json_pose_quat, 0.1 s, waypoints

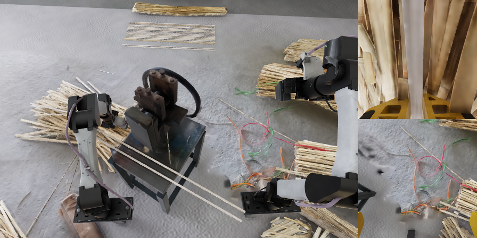R 274 -353 597, 49 -1 -87, -1 -100 1, 94. L 491 380 86, 27 2 -96, -93 28 -25, 9. Camera -136 40 1144, 52 -2 -86, -4 -100 0
{"right": {"position": [0.274, -0.353, 0.597], "rotation": [0.004, 0.968, -0.003, 0.253], "gripper": 0.094}, "left": {"position": [0.491, 0.380, 0.086], "rotation": [0.115, -0.594, 0.793, -0.072], "gripper": 0.009}}

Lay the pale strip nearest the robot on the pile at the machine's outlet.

{"left": {"position": [0.488, 0.378, 0.084], "rotation": [0.111, -0.594, 0.794, -0.072], "gripper": 0.030}}
